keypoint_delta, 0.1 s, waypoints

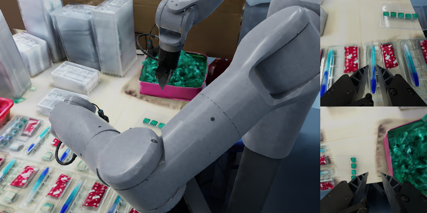R 27 652 882, -8 100 3, 42 1 91, 30. L -151 734 639, 15 90 40, 93 0 -36, 20. Camera 759, 1 65 76, 100 -2 0

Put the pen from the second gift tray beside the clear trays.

R500500499498499496502499504 L501507497495499503503499500
